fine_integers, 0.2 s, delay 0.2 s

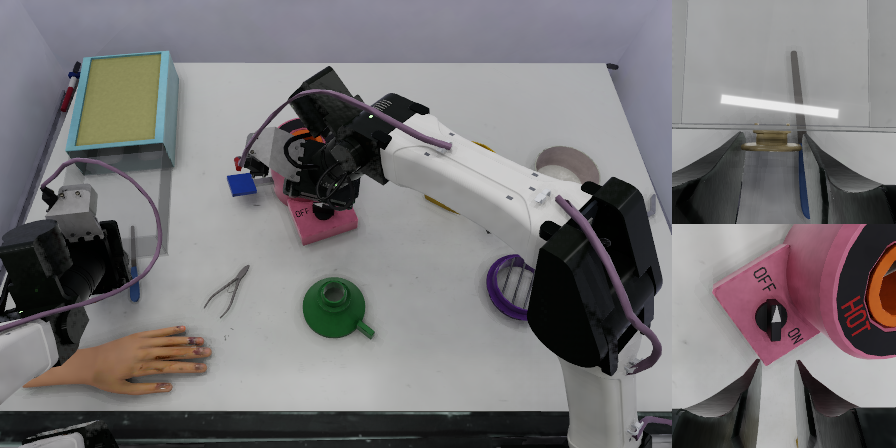R 379 23 112, 31 38 -87, 95 -13 28, 21. L 307 364 41, 81 11 -57, 13 -99 0, 39. Camera -35 16 727, 51 -1 -86, -1 -100 1
37949,2303,11208,-21708,-20235,-7713,2079,30681,36419,4083,-27270,-1778,-14197,3942

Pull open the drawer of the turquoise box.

37922,2278,11197,-21714,-20235,-7691,2198,30411,36323,4654,-27237,-1590,-14198,6022
